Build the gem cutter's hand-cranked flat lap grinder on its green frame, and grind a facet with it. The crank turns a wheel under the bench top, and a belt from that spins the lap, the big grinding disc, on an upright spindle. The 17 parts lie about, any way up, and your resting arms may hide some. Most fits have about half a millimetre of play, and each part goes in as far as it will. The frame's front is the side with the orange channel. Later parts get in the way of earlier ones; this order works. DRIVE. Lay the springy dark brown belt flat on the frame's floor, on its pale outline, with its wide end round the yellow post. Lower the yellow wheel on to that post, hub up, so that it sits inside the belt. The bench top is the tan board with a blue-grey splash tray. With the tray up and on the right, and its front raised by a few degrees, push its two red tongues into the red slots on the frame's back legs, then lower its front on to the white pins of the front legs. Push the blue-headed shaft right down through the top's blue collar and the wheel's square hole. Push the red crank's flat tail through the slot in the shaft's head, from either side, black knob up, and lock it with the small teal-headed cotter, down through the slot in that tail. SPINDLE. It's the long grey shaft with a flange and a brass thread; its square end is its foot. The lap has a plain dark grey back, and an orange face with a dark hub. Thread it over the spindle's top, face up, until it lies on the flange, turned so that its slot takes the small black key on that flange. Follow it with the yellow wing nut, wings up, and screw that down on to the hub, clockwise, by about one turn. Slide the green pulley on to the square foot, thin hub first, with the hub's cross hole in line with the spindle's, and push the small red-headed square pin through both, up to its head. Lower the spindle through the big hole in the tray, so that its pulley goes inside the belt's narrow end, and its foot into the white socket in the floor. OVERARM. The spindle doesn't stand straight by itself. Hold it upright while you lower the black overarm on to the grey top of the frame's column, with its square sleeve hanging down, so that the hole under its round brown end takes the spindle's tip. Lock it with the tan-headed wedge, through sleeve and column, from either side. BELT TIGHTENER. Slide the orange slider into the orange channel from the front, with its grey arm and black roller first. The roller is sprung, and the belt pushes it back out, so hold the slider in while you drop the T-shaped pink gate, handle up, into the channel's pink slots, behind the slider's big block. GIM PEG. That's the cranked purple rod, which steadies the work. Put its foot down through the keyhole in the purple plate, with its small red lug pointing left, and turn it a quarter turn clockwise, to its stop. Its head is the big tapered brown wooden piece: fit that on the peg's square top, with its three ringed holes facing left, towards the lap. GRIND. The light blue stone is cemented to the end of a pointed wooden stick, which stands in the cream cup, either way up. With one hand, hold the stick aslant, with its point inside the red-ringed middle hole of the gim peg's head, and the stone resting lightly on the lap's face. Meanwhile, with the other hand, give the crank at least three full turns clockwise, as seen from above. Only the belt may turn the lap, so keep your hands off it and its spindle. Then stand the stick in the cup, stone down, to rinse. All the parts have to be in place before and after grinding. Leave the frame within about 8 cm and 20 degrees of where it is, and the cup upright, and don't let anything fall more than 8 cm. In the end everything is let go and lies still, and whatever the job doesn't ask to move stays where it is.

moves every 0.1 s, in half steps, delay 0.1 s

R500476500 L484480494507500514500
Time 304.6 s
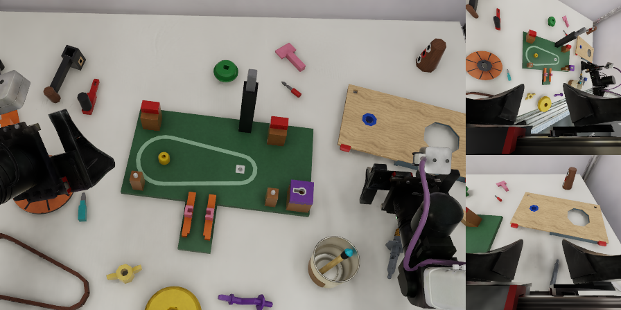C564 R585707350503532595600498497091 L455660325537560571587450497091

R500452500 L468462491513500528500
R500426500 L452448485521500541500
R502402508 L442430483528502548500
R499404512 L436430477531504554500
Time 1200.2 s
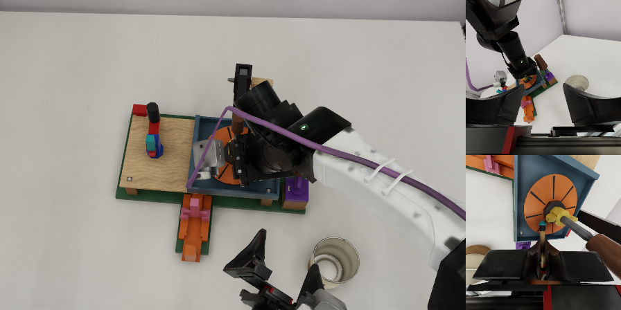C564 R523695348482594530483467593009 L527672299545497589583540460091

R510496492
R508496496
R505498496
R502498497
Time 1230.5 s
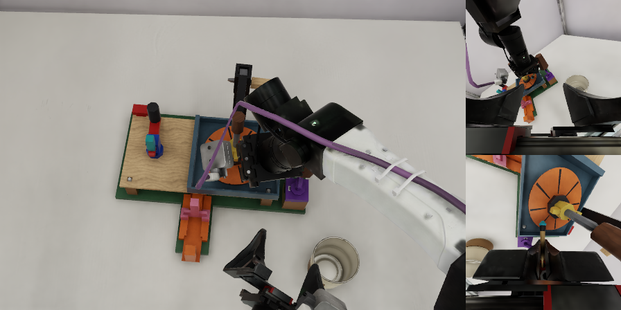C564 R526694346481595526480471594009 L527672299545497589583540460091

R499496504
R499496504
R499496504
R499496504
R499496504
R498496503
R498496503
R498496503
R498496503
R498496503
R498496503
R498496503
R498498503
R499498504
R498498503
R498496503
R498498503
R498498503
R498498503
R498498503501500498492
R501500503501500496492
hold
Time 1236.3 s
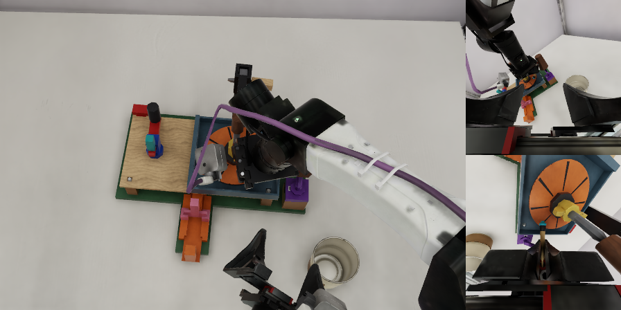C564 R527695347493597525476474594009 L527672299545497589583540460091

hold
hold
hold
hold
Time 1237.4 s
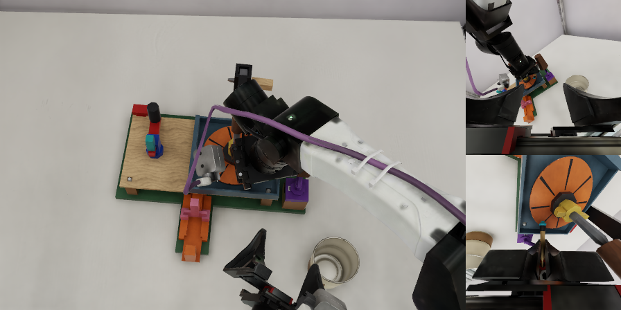C564 R527695347497597525475475594009 L527672299545497589583540460091

R503504499
R503504499
R503504499
R503504499
hold
hold
hold
hold
R504502501
R506504502501500503492
R504504501
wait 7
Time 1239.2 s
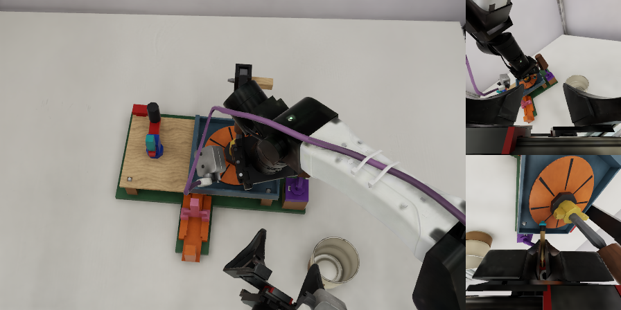C564 R528695347498597525475475594009 L527672299545497589583540460091

R501502498498500506492
R503502499500500507492
R503502499500500507492
R501502498500500507492
R501502496
R502502494
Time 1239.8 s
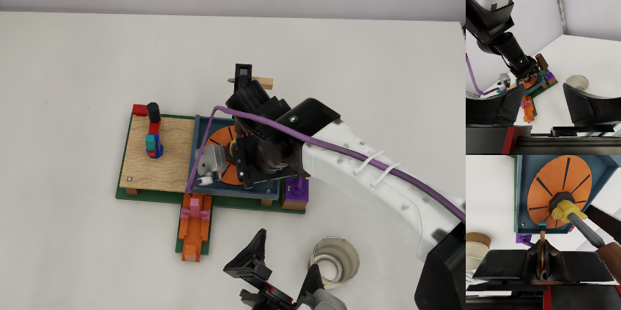C564 R528695347496596527476473593009 L527672299545497589583540460091

R502502494
R502502494
R503502495
R503502495
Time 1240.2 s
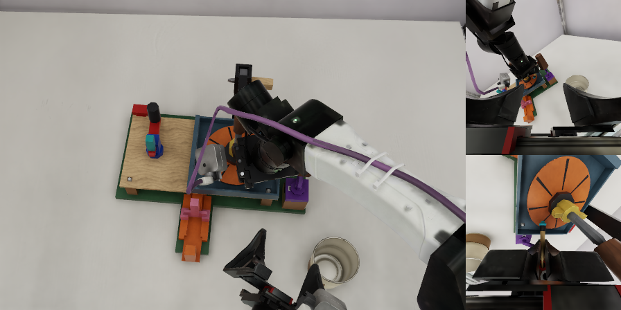C564 R527695347494596527476472593009 L527672299545497589583540460091

R503502495
R504502493
R503502495
R505502496 L494454508499500502500
R505502496 L490406515498498506500
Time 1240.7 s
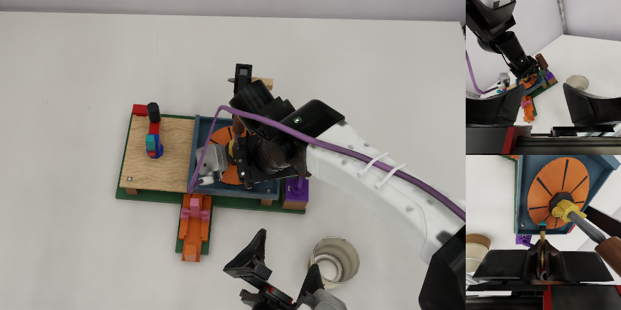C564 R527695347493596527476472593009 L527672299545497589582540460091

R505502496 L476364529497496512500
R503502495 L462334542495496511500
R505502496 L441350549492496519500
R505502496 L430384552490498529500
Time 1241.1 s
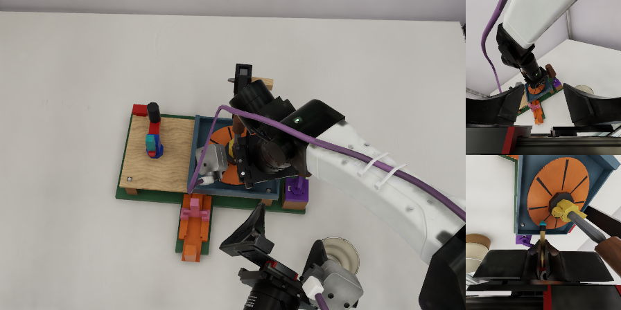C564 R527695347493596527476472593009 L523646305540497591585539464091

R503502495 L419416549486500539500
R503502495 L410430548483502539500
R503502495 L408448540481502535500
R503502495 L410462531480502530500
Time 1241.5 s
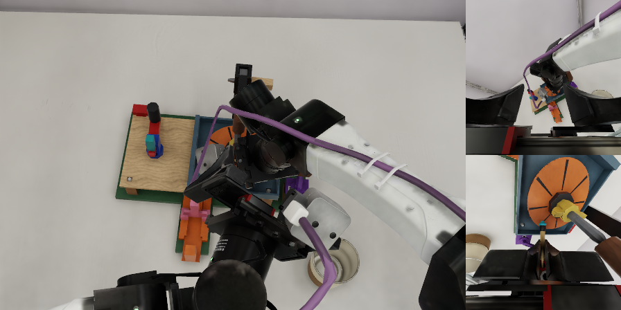C564 R527695347493596527476472593009 L510630315536506593581548466091

R505502496 L415474523479504527500
R503502495 L442490512483504522500
R503502495 L437492511481504518460
R502502497 L431492509478502514460
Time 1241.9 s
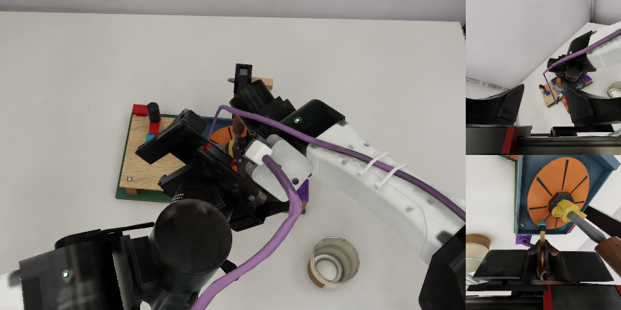C564 R527695347493596527476472593009 L500625319534517593575554463081

L413484514475500512465
L427482509479498506493
L425492505475498505500
L421506503469498506500
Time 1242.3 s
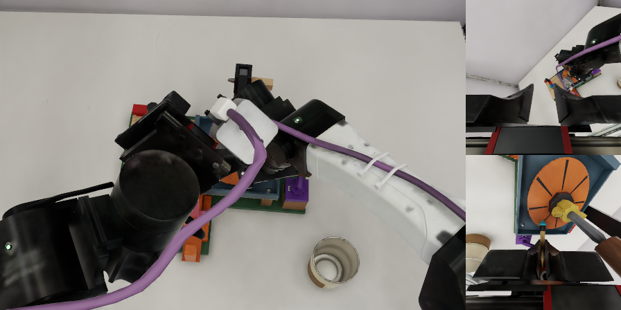C564 R527695347493596527476472593009 L488622322530526592574554460046

L414512510466496508500
L413526514458494506500
L425546515449494504500
L456554509456498504500
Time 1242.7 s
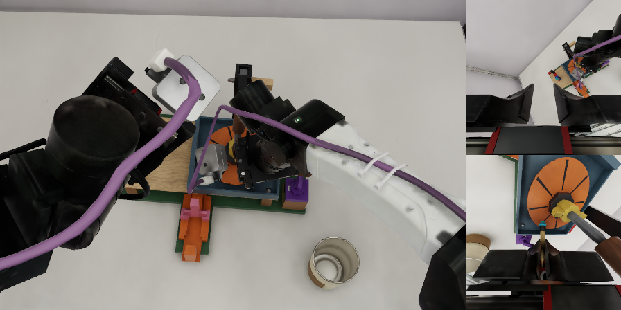C564 R527695347493596527476472593009 L473620327523540589576549458046

L472572513451500501500
L481580518449500497500
L487560516460500492500
L488562526462496489500
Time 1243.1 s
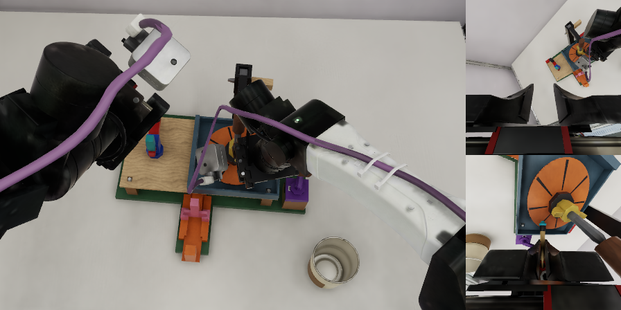C564 R527695347493596527476472593009 L466629332517559579578542453046

L498568525463498487500
L499568531464496486500
L496576543464494486500
L503576543466494482500
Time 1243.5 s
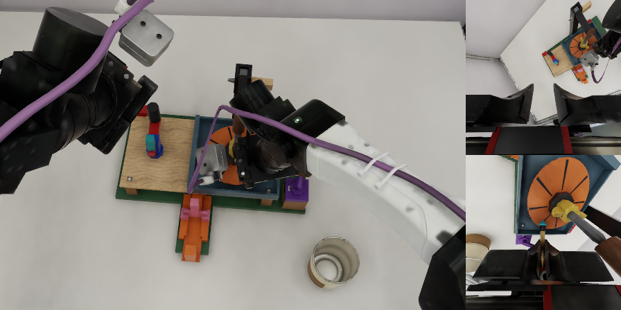C564 R527695347493596527476473593009 L464638336516569570580532450046

L504576544469496482500
L508558532477496484500
L509564533479498484500
L512572537479498484500
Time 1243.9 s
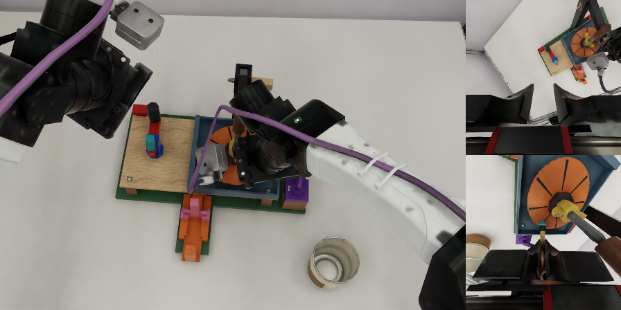C564 R527695347493596527476473593009 L462648343517578560584521449046

L509582544478496483500
L510568543483496486500
L514572541486496486500
L515574539487496484500
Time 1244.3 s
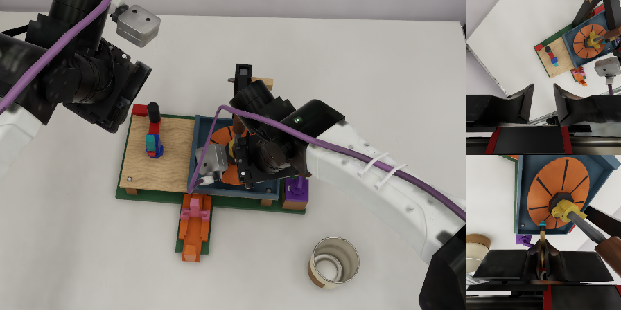C564 R527695347493596527476473593009 L461658348518583553586513450046

L513578542487496484500
L512568539490496486500
L514564536491498489500
L518554527495500489500
